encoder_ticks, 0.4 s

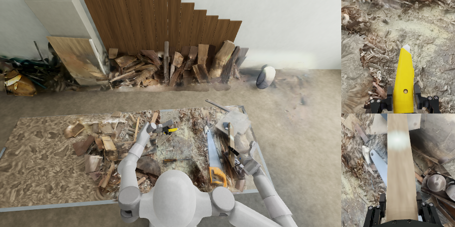R joints 70 118 -91 -124 137 20 -25, 331 -452 231, 61 3 -79, -51 -75 -42, 46. L joints -48 17 52 -51 -9 25 -51, 553 28 70, 22 -61 -77, -94 -34 0, 33. Camera 69 23 1331, 47 0 -88, -1 -100 0
2841,3393,1010,638,3612,2275,1768,46,1498,2240,2645,1463,1940,2330,1466,33

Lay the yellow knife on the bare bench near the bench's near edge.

2849,3404,1034,641,3626,2309,1760,0,1566,2301,2634,1312,1929,2389,1498,0
